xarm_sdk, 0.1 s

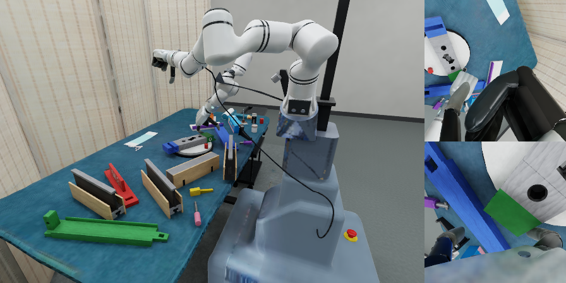R 417 -109 71, -34 -37 -86, 93 2 -37, 86, tips -5 74 141, -12 148 152, -15 87 76, -34 79 72, -51 80 66. L 553 53 368, 26 -52 -81, 66 -51 54, 76, tips 5 76 139, 18 144 151, 21 87 84, 37 78 73, 54 80 67. Camera 1 906 486, 34 -85 -40, -93 -37 -1
right.set_servo_cartesian([417.5, -109.5, 71.0, -156.7, 19.7, 99.4])
right.set_gripper_position(705)
right.move_thumb(-4.8, 74.2, 141.4)
right.move_index(-12.4, 147.9, 152.4)
right.move_middle(-15.4, 86.8, 76.4)
right.move_ring(-34.2, 78.7, 72.5)
right.move_little(-51.4, 80.2, 66.2)
left.set_servo_cartesian([552.7, 53.0, 368.2, 146.1, 12.3, 44.1])
left.set_gripper_position(624)
left.move_thumb(5.2, 76.3, 139.2)
left.move_index(18.3, 143.7, 151.4)
left.move_middle(21.2, 86.7, 83.7)
left.move_ring(37.0, 77.7, 72.5)
left.move_little(54.3, 80.3, 67.3)

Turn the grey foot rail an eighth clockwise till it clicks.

right.set_servo_cartesian([409.2, -104.0, 70.1, -156.3, 19.3, 98.0])
right.set_gripper_position(750)
right.move_thumb(-4.8, 74.6, 141.2)
right.move_index(-12.5, 147.7, 152.5)
left.set_servo_cartesian([552.6, 52.9, 368.1, 146.1, 12.3, 44.1])
left.set_gripper_position(671)
left.move_thumb(5.1, 76.7, 138.9)
left.move_index(18.3, 143.2, 151.4)
